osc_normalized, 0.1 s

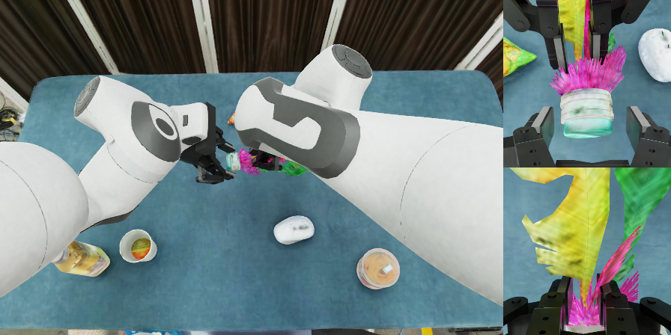R 443 2 178, -6 42 -91, -99 -16 -1, 19. L 429 63 177, 3 -57 -82, -100 -7 1, 54. Camera 148 -6 864, 36 2 -93, 2 -100 -2

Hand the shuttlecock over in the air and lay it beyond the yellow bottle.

[0.000, 0.000, 0.000, 0.000, 0.000, 0.000, 0.99, 0.000, 0.000, 0.000, 0.000, 0.000, 0.000, -0.26]
